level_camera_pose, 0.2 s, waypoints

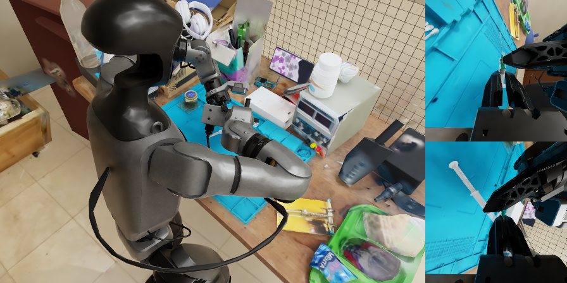R 66 603 610, 6 70 71, 18 -71 68, 3. L 42 623 606, 35 57 -74, -19 -74 -65, 9. Camera 688, 0 75 66, 100 0 0
R517651402506570571518429568003 L511656402535557426481426435009

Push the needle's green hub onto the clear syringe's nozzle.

R520655399510575566523434572000 L510656404536558427483427434000
